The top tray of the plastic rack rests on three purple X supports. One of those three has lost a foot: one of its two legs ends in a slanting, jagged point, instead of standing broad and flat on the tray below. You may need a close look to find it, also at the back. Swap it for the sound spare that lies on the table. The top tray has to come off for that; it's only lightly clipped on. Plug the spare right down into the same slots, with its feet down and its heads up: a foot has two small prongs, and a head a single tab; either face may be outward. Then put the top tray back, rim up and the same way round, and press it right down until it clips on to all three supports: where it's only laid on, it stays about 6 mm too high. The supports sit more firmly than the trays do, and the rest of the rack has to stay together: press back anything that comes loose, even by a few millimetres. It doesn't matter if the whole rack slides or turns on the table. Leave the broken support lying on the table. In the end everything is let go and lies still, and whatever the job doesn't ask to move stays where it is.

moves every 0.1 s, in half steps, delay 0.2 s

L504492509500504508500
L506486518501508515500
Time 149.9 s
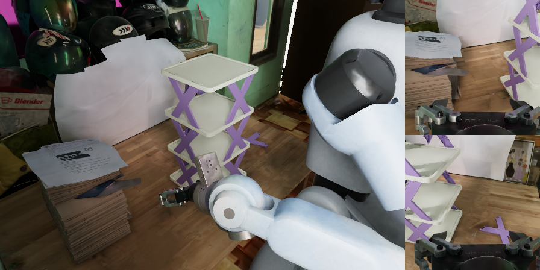C533 R599635510430558542549498587104e695595398 L480632394459557571588503548103e592596296

L515478532503514523500e497464470
L519472541503518530500e492458463
L528474548501520529500
L524470549501520529500
L523466551503520530500e481480477
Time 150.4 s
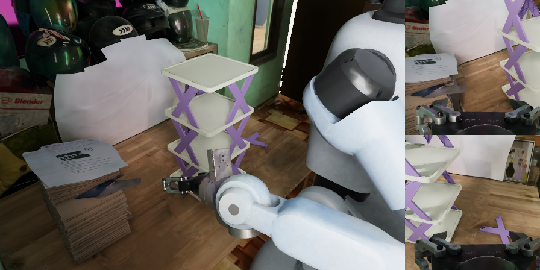C533 R599635510430558542549498587104e695595398 L483625402456546577590523537103e591591292

L523466551503518531500e473480475
L527470550501520531460
L526468549503520530460
L520468548503518530460
L518468545503518531465
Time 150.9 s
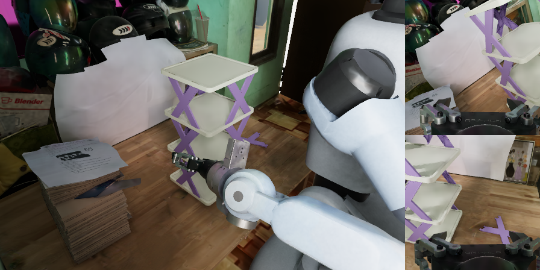C533 R599635510430558542549498587104e695595398 L488616415458532585584549523076e587589288

L517468543503520531477e464510494
L515472541503520531487e462514495
L515474541503518531500
L515474541503518531500
L515474541503520531500
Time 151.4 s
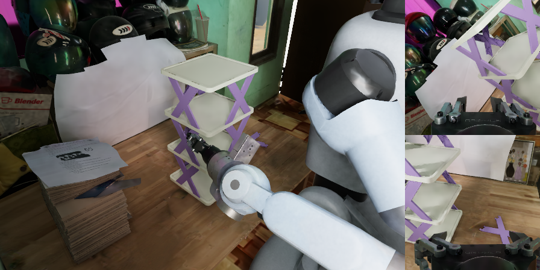C533 R599635510430558542549498587104e695595398 L493607425466519592569571511041e579593288

L513474540503518531500
L514472538503518531500
L515470541503520531500
L513472540503518531500
L513472540503518531500
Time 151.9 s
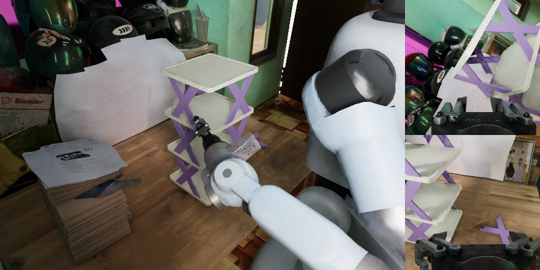C533 R599635510430558542549498587104e695595398 L498600435478509597547588503041e569598290

L515470541503520531500
L513470542505520532500
L513474542503518530500
L510478537502514527500
L509482531503512521500
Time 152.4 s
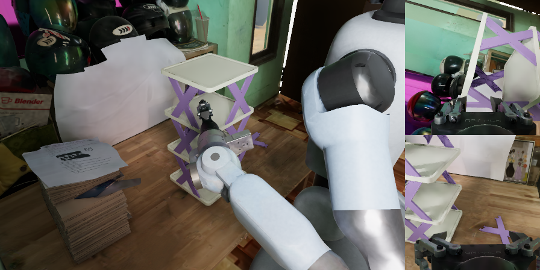C533 R599635510430558542549498587104e695595398 L503593446494502600518598499041e554604294

L506488526503508515500e449498507
L503494523502506511500e449492500
L506498520500506510500
L503498515500506508500
L501496513501506506500
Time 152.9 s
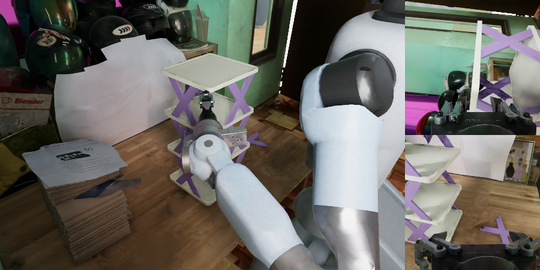C533 R599635510430558542549498587104e695595398 L504591451500500600506600500041e544606296

L499498512501504506500
L501498513501504506500e467490501
L503498513501504506500e464486498
L502502509499502506500
L501502504
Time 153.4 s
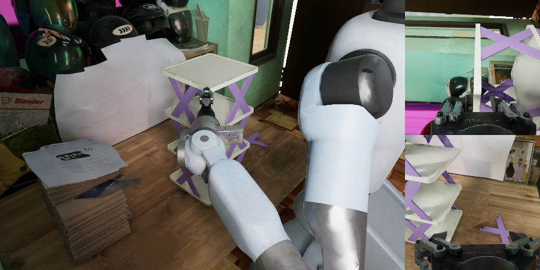C533 R599635510430558542549498587104e695595398 L505590454504499600501600501041e538606297

hold
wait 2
L499498520
L500498537
L501496541
L500498537
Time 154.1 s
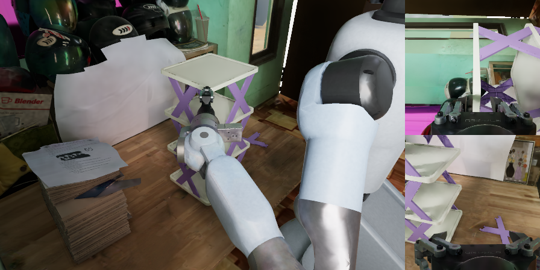C533 R599635510430558542549498587104e695595398 L505590458504500600499600500041e534606300

L501498531
L500500516
L501500513
L499502514
L500500516
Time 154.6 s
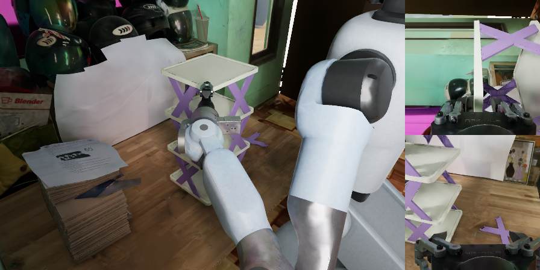C533 R599635510430558542549498587104e695595398 L505590465504500600499600500041e530611306

L501500515
L501500513
L499500512
L499500512
L498500508500500500460
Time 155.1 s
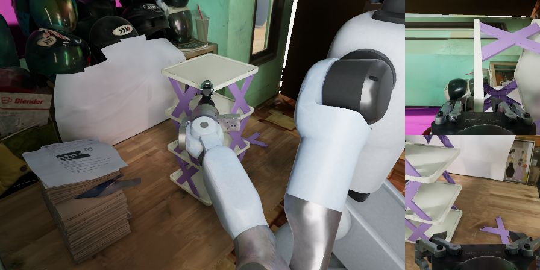C533 R599635510430558542549498587104e695595398 L505590468504500600499600500041e529612309

L500502502500500500460
L500502500500500500470
L500500500500500498486
L500500500500500498486
L500502500500500500486
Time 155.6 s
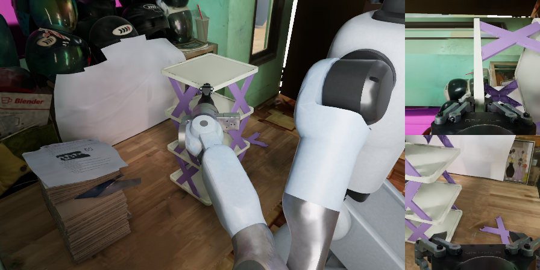C533 R599635510430558542549498587104e696594398 L505590469504500600500600500015e528613310

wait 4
L500496500
L500490500
Re527474515 L500480500
Re535466518 L500470500
R488500497505494495500 L500458500
R474490504514488495500 L500446500
R452478511522482493500e535484562 L489438485502494500490
R443476514527478490500e539486581 L481444469498488501490
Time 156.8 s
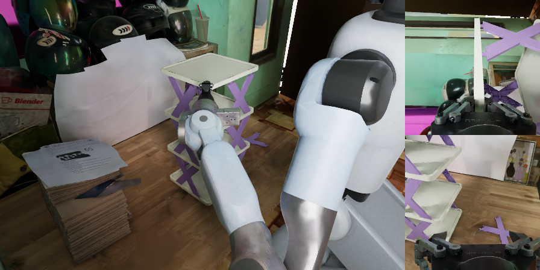C533 R597635511430558541546492589104e700591403 L505584469504501600501600499015e527612309

R443476507523478491500 L472454452497486503490
R451480507518482494500 L470462444498488501490
R455480510518484494500 L463470440496486501490
R470486505513490499500 L474480461498490501490
R466484504513488497500 L474486461500492502490
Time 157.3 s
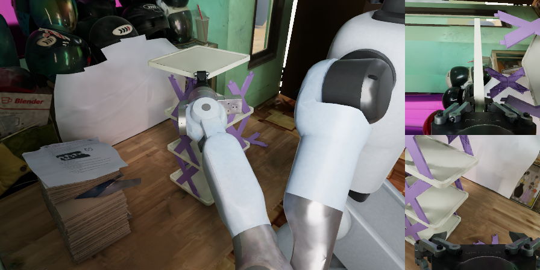C533 R586630514428556541529471591104e704591418 L497575458493504600501600496015e528607303

R455484508518484494500e517486576 L464490451498490501490
R453480509518484494500e516486582 L461488448498488501490
R449482507518482492500 L461492448500488502490
R442478511523480491500 L457498447500488502490
R455482508517486496500 L466500461500490500490
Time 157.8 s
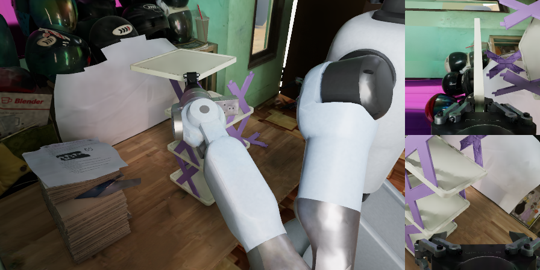C533 R576626516426555539515456589104e706590434 L488573447484506599500600494015e536604297

R455482508517484496460 L466500461502490500490
R442480509523478491460 L463500454502490500490
R436474512527476490465 L456500449502488500490
R438478510527476490485 L459498454504490501490
R440480511527476490495 L465496457504492501490
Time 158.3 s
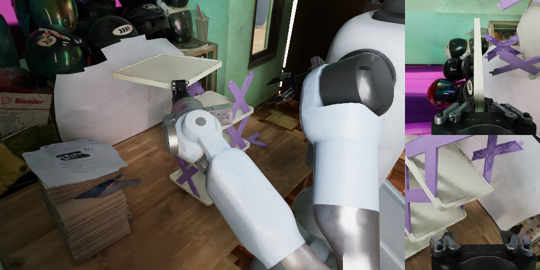C533 R562620519424553538496438579065e704588455 L479574435475506597500600494015e545603293

R440480511527474490500 L466494459502492500490
R442480509527474488500 L471492465502494500490
R446482510527476488500 L475492467502494500490
R447482508527476490500 L476494470502494500490
R449484509527476490500 L478492472504494501490
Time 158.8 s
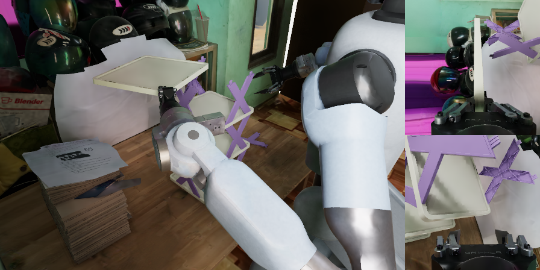C533 R548615523422552534473422557060e697580478 L471574426470504595500600496015e551603292

R448484511527476488500 L481492475
R448482511526476487500 L483494477502496500490e507488489
R448480512525476489500 L482494479e505486489
R448480512525476491500 L484494482502496500490
R448482511525476491500 L486492482
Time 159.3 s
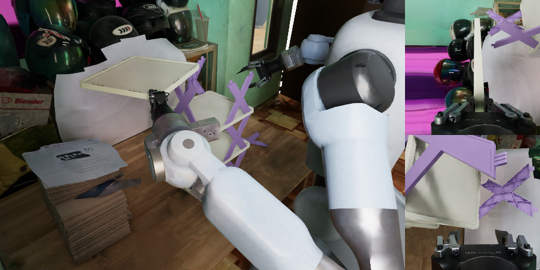C533 R535609525421553531454415527060e685579492 L466573420466503594500600497015e554602291

R448482511525476489500 L490494483502496500490
R448484511525474489500 L489494485
R446482510525474489500 L491494488502498500490e503484488
R448486511525476489500 L491494488504498501490e501482486
R449484509525476489500 L490496489
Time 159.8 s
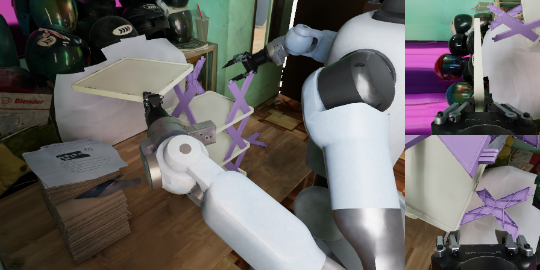C533 R521604529420554527442418494060e670584500 L463572416464501593500600499015e556601290

R451488509523476489500 L492496490500498500490
R451488509523476491500 L494494492
R470498503512484494500 L497494495
R477502501510486494500 L497494497502498500490
R475504500512484493500 L499494498
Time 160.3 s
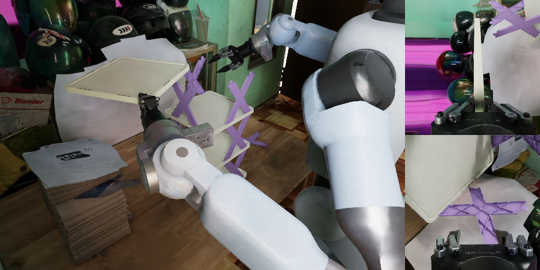C533 R509599532420555525439428466060e656585506 L461572414462501593500600499015e556598288

R473502500510484494500 L499494498e499484487
R485506501505490495500 L500494498e497480485
R488510497505490497500
R489512493505488497500
R491514494503490497500 L500494502
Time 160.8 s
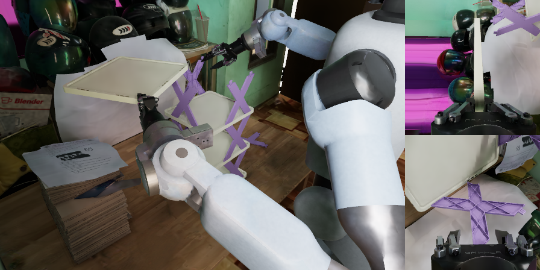C533 R502597534421557524440437451060e648584509 L461573413461501592500600500015e556596287

R491512496503492497500 L500494502
R491514494503490497500 L500494500e496486491
R494514492503490497500 L500496500e496484489
R493512494501492496500
R496512491499494498500
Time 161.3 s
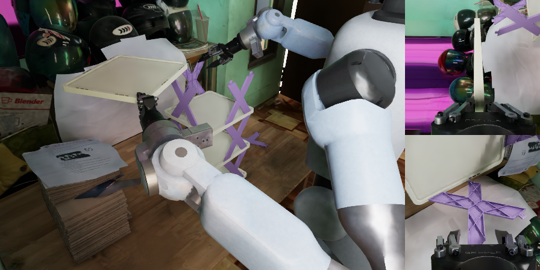C533 R500597535422557524441442444060e645584510 L461572413462500592500600500015e556596286

R502514492
R506516491496496499500
R506514491494496501500
R505514489494496501500
R506516491494496499500
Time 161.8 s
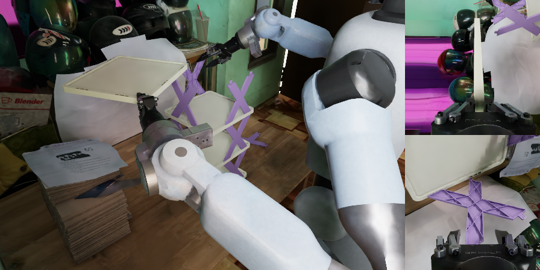C533 R498597534422557524441444442060e644583510 L461572413461500592500600500015e556595286

R505512495
R503508497
R501504496
hold
hold
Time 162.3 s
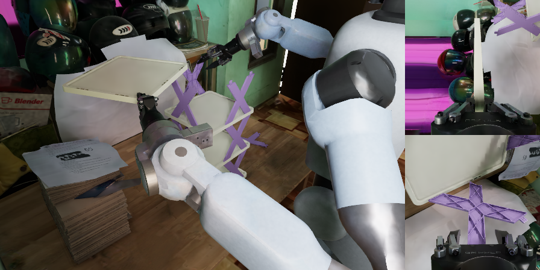C533 R499599534422558521442443443060e645583510 L461572413462500592500600500015e555594286

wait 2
R491508504
R480516508500502500500
R476518507
R478514505
R480510508
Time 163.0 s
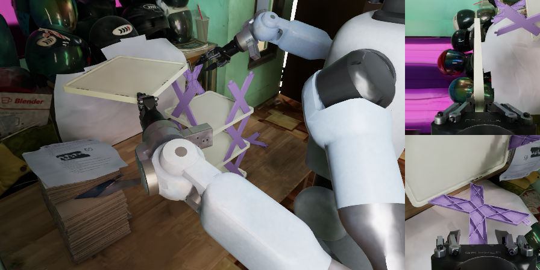C533 R496602534422559521441442443060e643584510 L461572413462500592500600500015e555594286

R480510506
R487504503501500502460
R493500503501500502460e499492504
R498498501500500500460e501492504
R500498502500500500469
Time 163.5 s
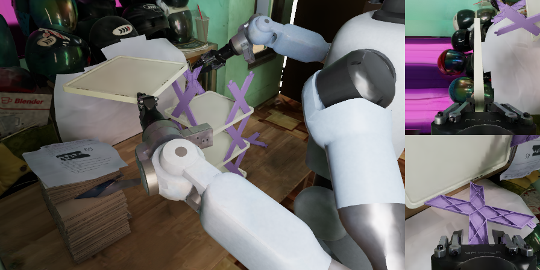C533 R493604535421558521442442443031e640586509 L461572413462500592500600500015e555594286

R500498502500500500469
R500498502500500500469
R503498505497500503490
R504500507495500505490
R510498511489502510490
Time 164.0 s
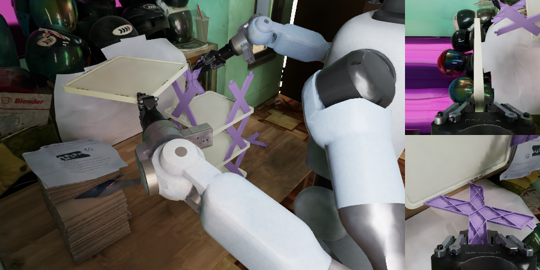C533 R493604535421558521442441443031e641585510 L461572413462500592500600500015e555594286

R513496513487502511490
R515496516487500513490
R515496516487500513490
R517494514487500511490
R515492514487502511490
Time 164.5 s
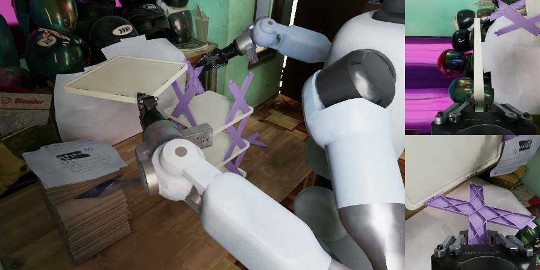C533 R496602538415551515449430450031e646586509 L461572413462500592500600500015e555594286

R510480511492502506490
R507472506e506482508
R503460503e502478511
R501460502
R500476498
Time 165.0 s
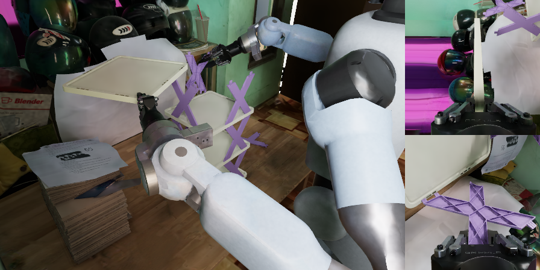C533 R498597541413548513452425454031e650584508 L461572413462500592500600500015e555594286

R500488500
R500496500
R500496500
R500496500
R500496500
R500496500
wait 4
R506494501498508500490
R512488503496516499490
R532486505492526498490
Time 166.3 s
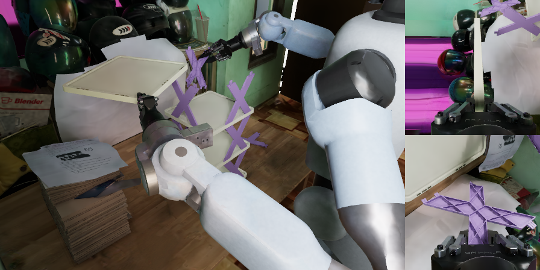C533 R499594541414548515451425456031e651583509 L461572413462500592500600500015e555594286

R550490507488534497490
R562490508490534500490
R566492507489532502490
R546498505494520501490
R544498504494518501490
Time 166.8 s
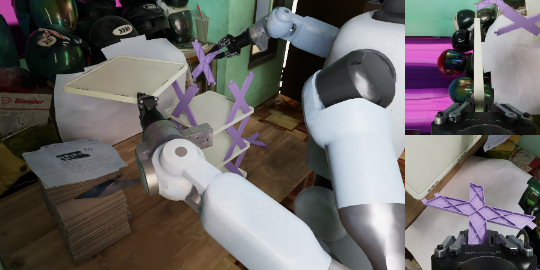C533 R512591545421550535441422479031e657582508 L461572413462500592500600500015e555594286

R561500510491526502490
R553498508493524503490
R552506504493522503490e530506484
R564510509491528504490e538504480
R552510508493522503490
